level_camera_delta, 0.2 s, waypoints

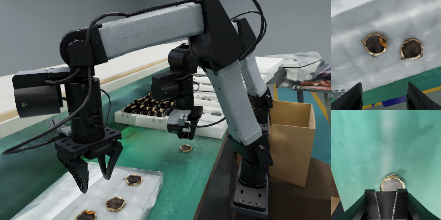R 65 338 757, 7 100 5, -95 5 31, 40. L -137 280 421, 1 100 0, 65 -1 76, 50. Camera 411, 0 32 95, 100 1 0

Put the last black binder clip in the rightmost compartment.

R493476495495501506495 L500500500500500500499
